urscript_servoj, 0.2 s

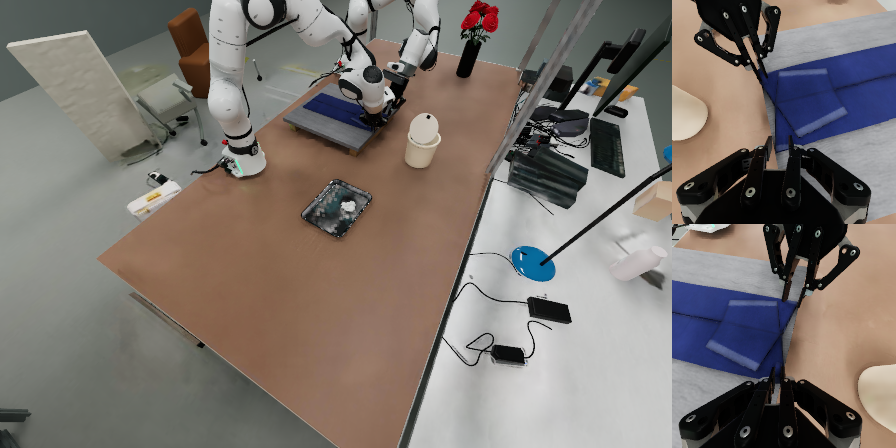R joints 41 21 0 -124 48 149 -101, 420 -86 98, -9 44 -89, 98 19 0, 12. L joints 26 63 -69 -119 52 142 39, 421 62 104, -14 -44 -89, -95 30 0, 30. Camera 850 -1146 862, -31 50 -81, 86 51 -2
servoj([0.7141, 0.3752, 0.0033, -2.1575, 0.8461, 2.5960, -1.7561]) # right
rq_move(222) # right
servoj([0.4457, 1.0914, -1.2119, -2.0699, 0.9153, 2.4814, 0.6837]) # left
rq_move(168) # left

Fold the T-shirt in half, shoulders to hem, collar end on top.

rq_move(255) # right
servoj([0.4172, 1.0910, -1.1881, -2.0586, 0.9292, 2.5050, 0.6546]) # left
rq_move(175) # left
